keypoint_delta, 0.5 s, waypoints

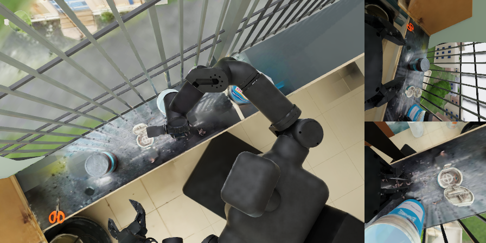R -22 1364 85, 0 100 0, -17 0 99, 25. L -256 1177 -241, -57 59 58, 73 4 68, 103. Camera 1407, 0 100 9, 100 0 0

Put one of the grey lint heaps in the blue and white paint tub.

R496533498498500504499500495
